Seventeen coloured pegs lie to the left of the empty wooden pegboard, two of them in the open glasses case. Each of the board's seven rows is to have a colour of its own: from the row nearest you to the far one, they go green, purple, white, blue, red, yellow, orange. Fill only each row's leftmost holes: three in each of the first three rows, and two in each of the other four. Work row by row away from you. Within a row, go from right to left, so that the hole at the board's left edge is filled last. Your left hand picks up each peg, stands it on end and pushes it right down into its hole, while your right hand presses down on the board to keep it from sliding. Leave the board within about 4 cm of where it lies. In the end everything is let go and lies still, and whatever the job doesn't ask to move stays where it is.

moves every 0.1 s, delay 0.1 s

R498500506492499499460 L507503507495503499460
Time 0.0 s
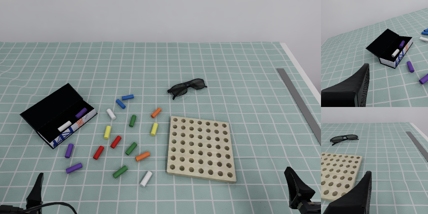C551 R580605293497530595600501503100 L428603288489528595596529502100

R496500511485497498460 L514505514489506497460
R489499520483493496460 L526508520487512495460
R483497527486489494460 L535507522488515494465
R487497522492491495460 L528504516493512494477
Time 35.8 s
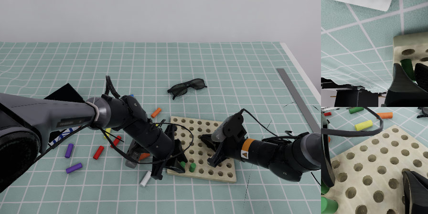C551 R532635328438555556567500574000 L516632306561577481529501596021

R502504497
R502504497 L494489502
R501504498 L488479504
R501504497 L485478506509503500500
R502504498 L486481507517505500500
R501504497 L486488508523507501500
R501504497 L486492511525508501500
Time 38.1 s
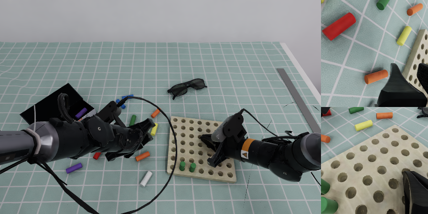C551 R532635328438555556567500574000 L489627323538580547577444532029

R501504497 L486496515521511516500
R501504497 L487496515521511517500
R501504497 L487496515520511517500
R501504497 L487498515519511518500
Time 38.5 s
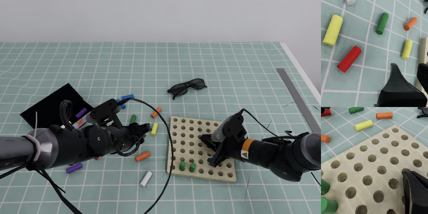C551 R532635328438555556567500574000 L484627327530575558588455512029

R501504497 L487500514517510519500
R501504498 L489501513516510519500
R501504497 L493500509512508514500
R501504497 L494501508510506512500
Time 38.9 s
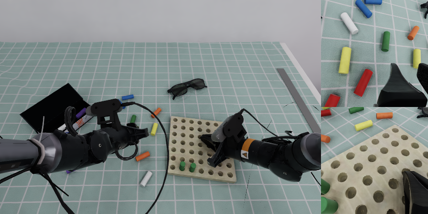C551 R532635328438555556567500574000 L480628331523571567596472497029

R501504498 L495501507509506512500
R501504497 L495501507510507513500
R502504497 L497500506508505510500
R501504497 L497500506508505510500
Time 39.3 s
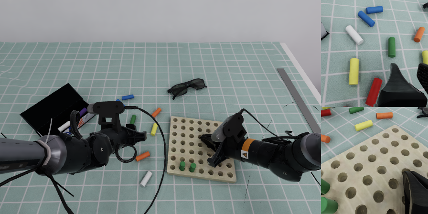C551 R532635328438555556567500574000 L478629333519568571598484490029

R501504498 L498501506508506512500
R502504498 L498503507509507514500
R501504497 L499502505507506510500
R501504497 L500500503505503506500
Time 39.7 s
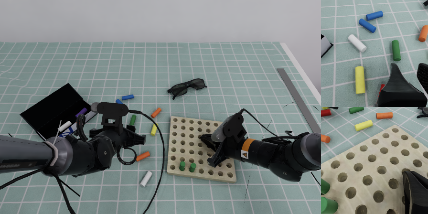C551 R532635328438555556567500574000 L477630334515566574598497483029

R501504497 L501498501503501502500
R502504497 L502497501
R501504498 L501497501
R501504497 L501497501
